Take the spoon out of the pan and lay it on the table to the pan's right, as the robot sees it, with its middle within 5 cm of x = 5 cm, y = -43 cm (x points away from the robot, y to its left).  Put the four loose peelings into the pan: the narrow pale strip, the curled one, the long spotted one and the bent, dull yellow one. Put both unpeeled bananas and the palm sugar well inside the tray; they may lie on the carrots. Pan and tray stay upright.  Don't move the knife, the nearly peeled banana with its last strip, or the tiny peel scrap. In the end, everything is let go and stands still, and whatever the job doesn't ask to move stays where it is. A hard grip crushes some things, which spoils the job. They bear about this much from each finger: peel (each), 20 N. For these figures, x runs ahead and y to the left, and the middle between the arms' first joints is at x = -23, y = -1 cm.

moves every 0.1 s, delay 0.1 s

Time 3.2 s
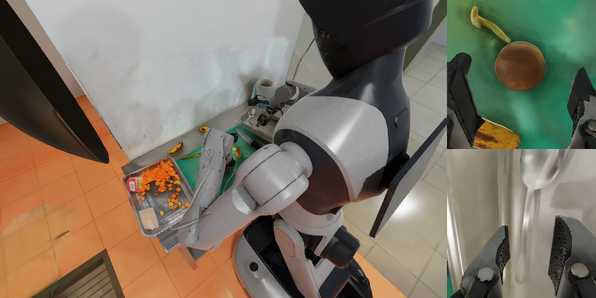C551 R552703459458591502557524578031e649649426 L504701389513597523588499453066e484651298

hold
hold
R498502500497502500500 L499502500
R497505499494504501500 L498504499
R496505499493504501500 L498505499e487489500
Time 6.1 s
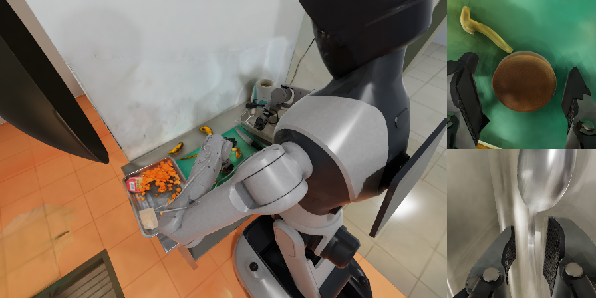C551 R548711458455589492563538567019e645649427 L503709389513597523588499453055e473640300

R500502498500500500491 L500500500500500500488
R500501498500500500493 L500500500500500500488
R500500499500500500495 L500500500500500500488
R500500499500500500495 L500500500500500500494
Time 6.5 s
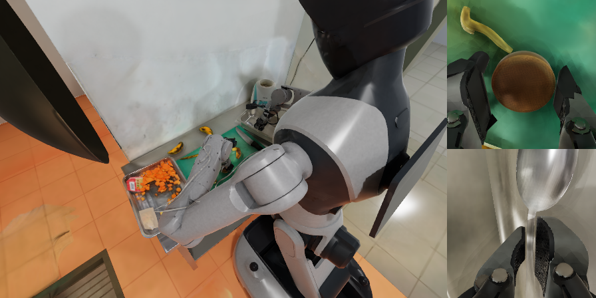C551 R548712458455589492563538567007e645649427 L503709389513597523588499453045e473640300

R500500500500500500495 L500500500500500500494
R500500500500500500495 L500500500500500500494
R502494502500500500504 L500494500500500500504
R503487504 L500487500
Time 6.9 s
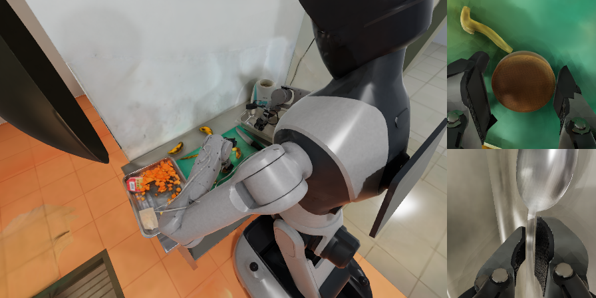C551 R548712457456589491563538568007e646649427 L503709389513597522588499453045e473640300

R507473509 L499473501
R510462514 L499463502e486483503
R506474512 L499475503e489486503
R502490507e504492506 L498491502
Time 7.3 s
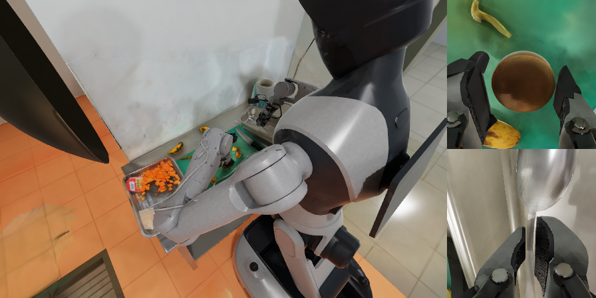C551 R551702460456589491563538567007e648646429 L503699389513597523589499454045e470637300

Re502495504
R501499503
R500499502
R500499502
